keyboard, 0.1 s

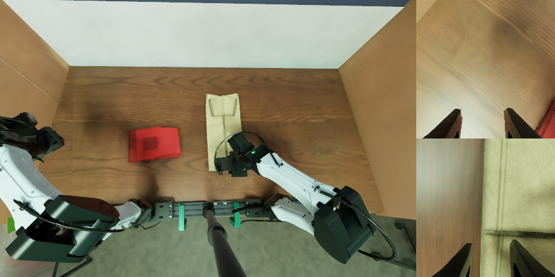R 122 732 114, -21 98 -4, -6 3 100, 29. L -501 553 170, -29 88 39, 79 -1 61, 33. Camera 785, 3 95 32, 100 -4 0

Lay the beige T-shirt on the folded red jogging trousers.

R> f3 w1 x1
